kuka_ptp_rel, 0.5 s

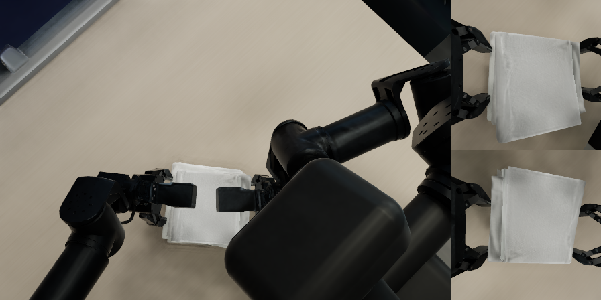R joints -7 -35 61 -121 -76 67 -58, 153 -49 51, 17 18 -97, 72 -70 0, 84. L joints -53 38 -99 -93 -12 6 -59, 307 88 44, -23 -19 -95, -64 77 0, 84. Camera 158 44 1168, 12 -12 -99, -70 -71 0

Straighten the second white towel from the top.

R: PTP_REL {A1 -1.26, A2 1.49, A3 -0.64, A4 0.38, A5 -1.83, A6 1.42, A7 -1.16}
L: PTP_REL {A1 0.04, A2 0.01, A3 0.02, A4 -0.10, A5 -0.05, A6 0.13, A7 0.04}
L: GRIP(83.6)
